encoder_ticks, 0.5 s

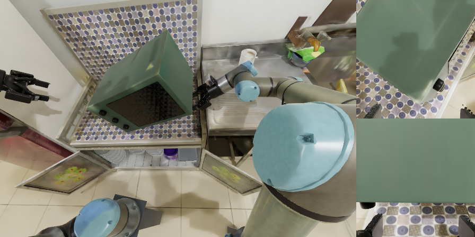R joints 94 -63 95 -109 -38 79, 561 79 168, -18 78 -59, 98 18 -5, 87. L joints 134 -92 90 -87 -128 -86, 358 616 397, 41 -46 -79, -74 -67 0, 88. Camera 71 1 752, 54 19 -82, 19 -98 -9
3115,1328,3127,802,1616,2952,87,3577,1004,3069,1063,591,1069,88

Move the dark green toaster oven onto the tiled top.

3136,1352,3121,759,1621,2984,88,3577,1004,3069,1063,591,1069,88
